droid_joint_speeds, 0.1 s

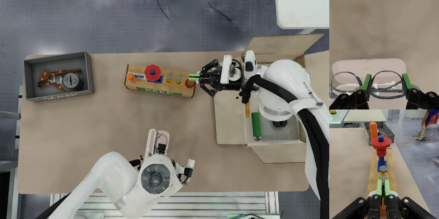R joints -2 21 13 -106 79 119 -119, 644 -89 168, 12 94 -33, 99 -13 0, 7. L joints -42 0 -6 -132 0 132 53, 340 27 56, 0 0 -100, -99 15 0, 58. Camera 445 -2 904, 11 1 -99, 1 -100 -1

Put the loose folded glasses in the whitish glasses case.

[0.00, 0.00, 0.00, 0.00, 0.00, 0.00, 0.00, 1.00, 0.01, 0.01, 0.00, 0.00, 0.00, 0.01, 0.00, 0.79]
